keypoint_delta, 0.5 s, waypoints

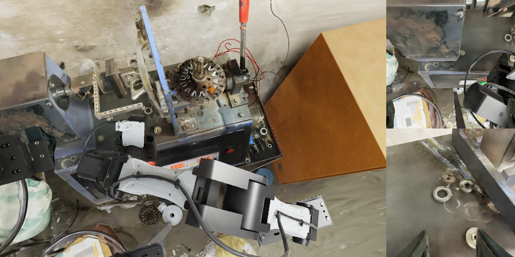R -141 657 193, 10 55 83, 99 -4 -10, 42. L -296 399 82, -13 88 45, 96 1 27, 98. Camera 1015, 0 96 29, 100 0 0

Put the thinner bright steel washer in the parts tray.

R488529553510503499501505494 L500500500
